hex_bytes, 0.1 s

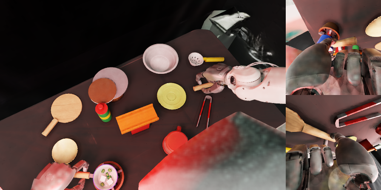R 261 799 387, -21 98 -5, 26 1 -97, 17, tips -41 -84 195, -38 -107 195, -23 -78 100, -3 -80 92, 15 -86 82. L -193 708 17, 33 94 8, 1 -9 100, 15, tips -39 89 191, -40 115 194, -19 78 98, 0 79 92, 19 85 82. Camera 817, 0 92 40, 100 0 0

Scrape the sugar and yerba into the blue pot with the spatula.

8017FE7F980080080084D7B789B83E7C77658358008008008008008008008008008127F9832800800800FFF800800800800800800800800800800800800800800800
